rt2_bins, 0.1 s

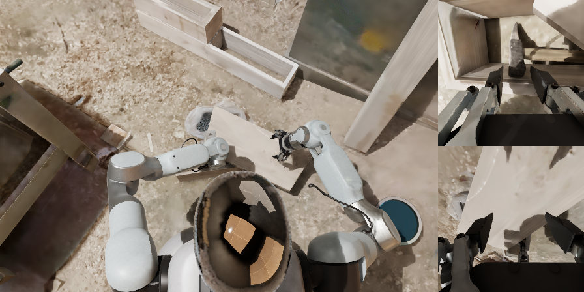R 464 -209 230, 18 32 -93, -98 -5 -21, 71. L 435 90 104, 8 22 -97, 8 -97 -22, 37. Camera 4 38 1552, 34 -2 -94, -4 -100 1

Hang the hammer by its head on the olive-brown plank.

0 128 128 128 128 128 128 61 128 128 127 128 128 128 153
